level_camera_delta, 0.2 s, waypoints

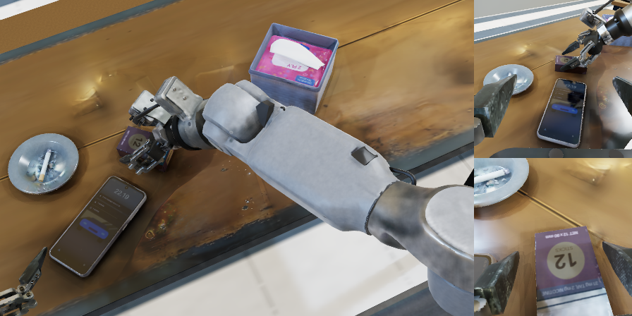R -226 842 548, -67 68 31, 39 -4 92, 81. L -330 690 296, 29 26 92, 95 -2 -30, 88. Camera 868, -4 85 52, 100 5 0

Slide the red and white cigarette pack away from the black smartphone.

R500505500500500500495
